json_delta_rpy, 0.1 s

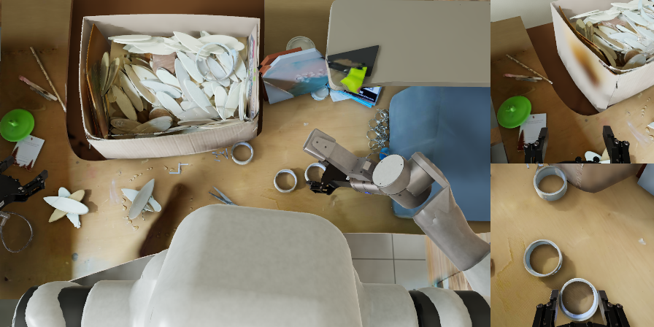R 287 -157 25, 24 44 -87, 87 -50 -1, 51. L 261 450 140, 77 -30 -57, -36 -93 -1, 70. Camera 52 6 1021, 25 0 -97, 1 -100 0

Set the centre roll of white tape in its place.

{"right": {"position": {"x": 0.3, "y": 0.1, "z": 0.4}, "rotation": {"roll": 0.0, "pitch": -0.5, "yaw": 0.0}, "grip": 1.00}}
